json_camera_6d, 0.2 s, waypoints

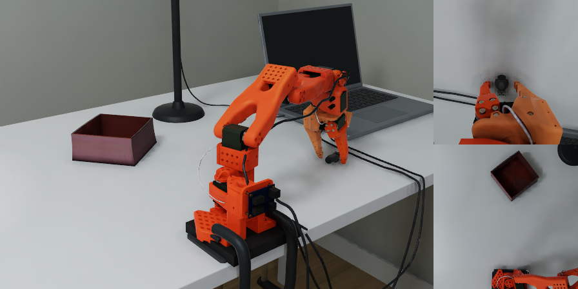R 202 18 958, 12 86 50, -79 -22 57, 38. Camera 382, 0 -93 -37
{"arm": {"position": [0.202, 0.018, 0.958], "rotation": [-0.597, 0.467, -0.652, -0.793, -0.221, 0.567], "gripper": 0.038}}

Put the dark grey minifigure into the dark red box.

{"arm": {"position": [0.202, 0.019, 0.959], "rotation": [-0.601, 0.477, -0.641, -0.788, -0.224, 0.573], "gripper": 0.000}}
